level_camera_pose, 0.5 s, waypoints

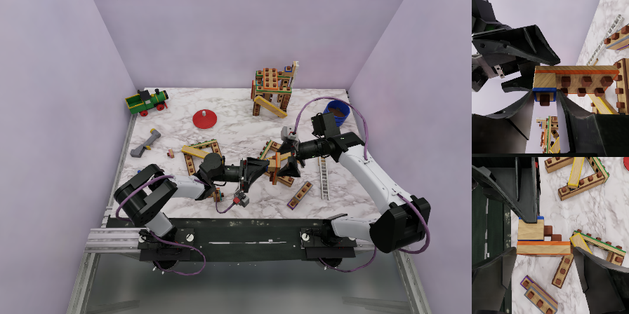R 171 729 384, -87 50 2, 8 9 99, 86. L 122 727 365, 100 -5 -8, 4 99 -11, 31. Camera 939, 2 87 48, 100 -2 0
R543682346413550502508509599086 L531682341600495492504599489031

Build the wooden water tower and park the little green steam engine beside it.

R543682346414550502508509599022 L530682341600494492505599490000
